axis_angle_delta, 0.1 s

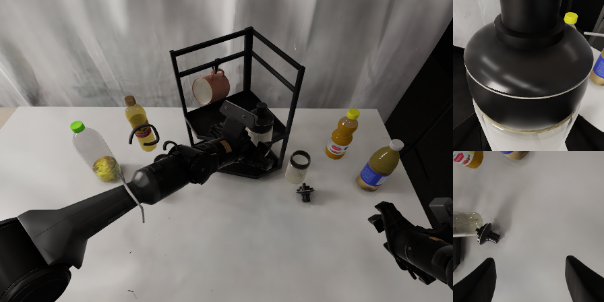R 221 -310 169, 59 4 -80, -67 -54 -52, 59. L 402 -39 252, 67 -58 -47, -65 -76 2, 62. Camera 2 1 717, 62 5 -79, 5 -100 -3

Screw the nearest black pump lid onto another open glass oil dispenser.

right position: 2.9 1.3 0.5; rotation: -0.48 -0.03 0.88 12.5; gripper: 6.8
left position: 3.5 2.5 4.4; rotation: -0.13 -0.40 0.91 7.3; gripper: 2.2
